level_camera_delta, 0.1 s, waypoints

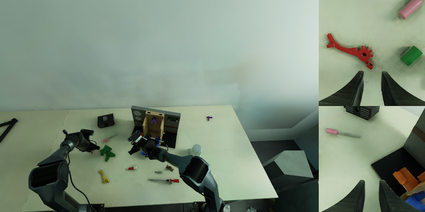R -142 818 417, -52 64 57, 70 -6 71, 18. L -440 866 384, -7 98 17, 99 9 -12, 25. Camera 936, 1 75 66, 100 -1 0

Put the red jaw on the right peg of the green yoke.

R482501473508460498501 L495501502487539499501
